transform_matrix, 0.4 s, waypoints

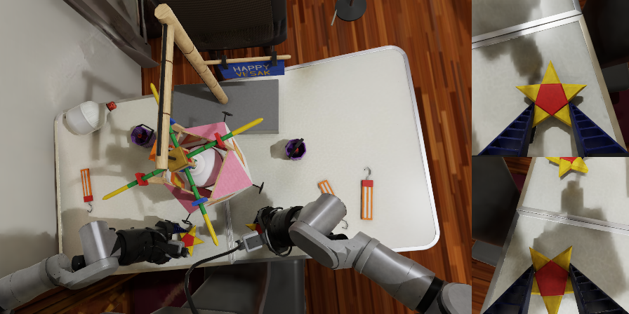R 163 -106 52, -22 57 -79, 93 36 0, 49. L 127 131 36, -6 -45 -89, -99 12 0, 48. Camera 284 -201 903, 11 19 -98, 0 -98 -19
right matrix: -0.284 0.932 -0.223 0.163 0.740 0.361 0.568 -0.106 0.610 -0.004 -0.792 0.052; gripper: 0.049
left matrix: -0.107 -0.993 -0.058 0.127 -0.884 0.122 -0.451 0.131 0.455 0.003 -0.891 0.036; gripper: 0.048

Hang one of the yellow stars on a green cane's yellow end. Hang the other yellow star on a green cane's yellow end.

right matrix: -0.014 1.000 0.011 0.192 0.607 -0.001 0.795 -0.121 0.795 0.018 -0.607 0.108; gripper: 0.043
left matrix: -0.243 -0.967 -0.071 0.160 -0.818 0.244 -0.521 0.128 0.521 -0.068 -0.851 0.098; gripper: 0.042
